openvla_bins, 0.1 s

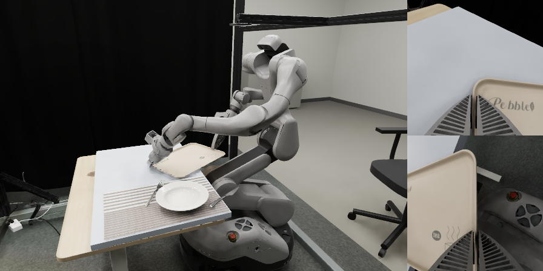R 61 71 1525, -47 88 2, 55 27 79, 6. L -269 146 1316, -44 47 77, 63 -45 63, 7. Camera 611, 0 -94 -34

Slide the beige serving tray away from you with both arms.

124 126 128 131 123 129 0 128 128 126 131 125 129 0
